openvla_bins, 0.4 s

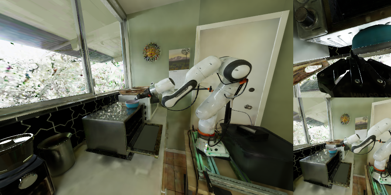R -94 13 776, -82 38 44, -48 -1 -88, 4. Camera 480, -4 -98 -20

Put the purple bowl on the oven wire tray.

127 97 122 128 128 128 1
